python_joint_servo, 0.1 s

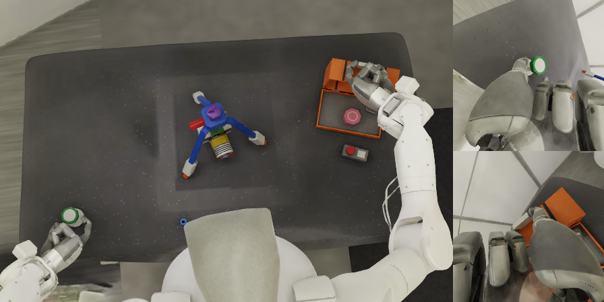R joints 39 -50 66 66 132 -46 11, 623 -418 165, 93 -27 -26, -28 -96 0, 49, tips -52 -69 198, -50 -126 197, -23 -77 97, -4 -81 91, 15 -88 82. L joints 75 -105 -34 102 131 -28 -38, 287 441 67, 89 12 -45, 14 -99 0, 59, tips -51 64 200, -49 135 199, -21 75 100, -1 76 94, 18 83 84. Camera 75 26 1538, 24 -2 -97, -10 -100 0
right.servo_j([0.679, -0.875, 1.146, 1.150, 2.301, -0.795, 0.200])
right.gripper.move(0.049)
right.move_thumb(-0.052, -0.069, 0.198)
right.move_index(-0.050, -0.126, 0.197)
right.move_middle(-0.023, -0.077, 0.097)
right.move_ring(-0.004, -0.081, 0.091)
right.move_little(0.015, -0.088, 0.082)
left.servo_j([1.311, -1.832, -0.585, 1.783, 2.286, -0.497, -0.665])
left.gripper.move(0.059)
left.move_thumb(-0.051, 0.064, 0.200)
left.move_index(-0.049, 0.135, 0.199)
left.move_middle(-0.021, 0.075, 0.100)
left.move_ring(-0.001, 0.076, 0.094)
left.move_little(0.018, 0.083, 0.084)

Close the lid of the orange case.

right.servo_j([0.602, -0.910, 1.170, 1.235, 2.303, -0.742, 0.168])
right.gripper.move(0.043)
left.servo_j([1.441, -1.821, -0.686, 1.765, 2.296, -0.507, -0.639])
left.gripper.move(0.062)
left.move_index(-0.049, 0.134, 0.199)
